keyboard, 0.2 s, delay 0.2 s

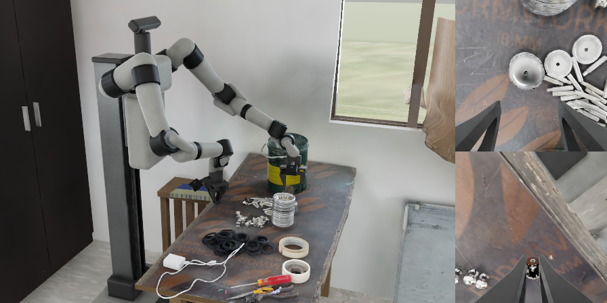R -45 877 1828, 0 100 1, -50 -1 87, 11. L 256 833 1849, -3 98 -21, -98 1 21, 55. Camera 924, 0 34 94, 100 0 0

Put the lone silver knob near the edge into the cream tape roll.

R> x11
